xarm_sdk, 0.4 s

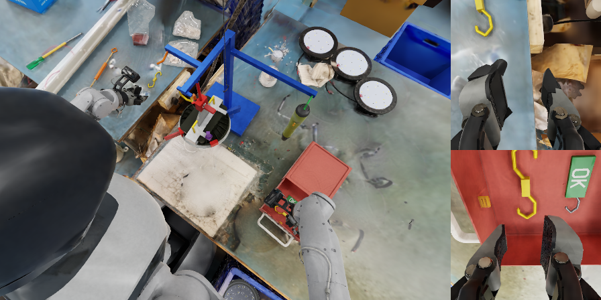R 360 -410 90, 0 -1 -100, 99 -11 0, 33. L 420 411 96, 69 3 -73, -1 -100 -5, 30. Camera 190 -218 992, 25 18 -95, 58 -81 0
right.set_servo_cartesian([359.8, -410.1, 90.4, -179.8, 0.4, 83.9])
right.set_gripper_position(234)
left.set_servo_cartesian([420.0, 411.2, 96.4, -176.1, -43.3, -3.2])
left.set_gripper_position(211)

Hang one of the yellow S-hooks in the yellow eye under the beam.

right.set_servo_cartesian([359.6, -409.9, 90.3, -179.9, 0.4, 83.8])
right.set_gripper_position(232)
left.set_servo_cartesian([493.6, 456.6, 82.6, -171.4, -32.5, 1.5])
left.set_gripper_position(209)
